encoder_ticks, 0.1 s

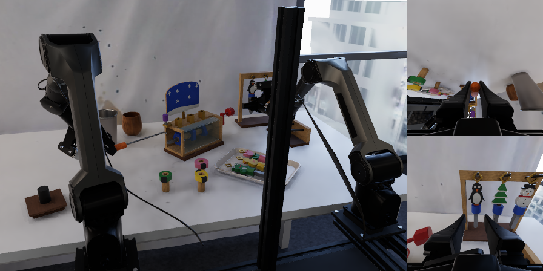R joints -2 135 -79 3 -46 -2, 622 -249 127, 99 4 -10, 4 -100 1, 39. L joints 16 106 -61 -49 51 -71, 372 299 88, 31 -48 -82, 84 54 1, 17. Camera -578 232 528, 90 -20 -40, -22 -98 0
2024,3583,1153,2088,1526,2021,39,2229,3258,1356,1488,2625,1236,17

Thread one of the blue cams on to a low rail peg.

2037,3556,1185,2084,1535,2026,28,2225,3257,1355,1487,2620,1234,0
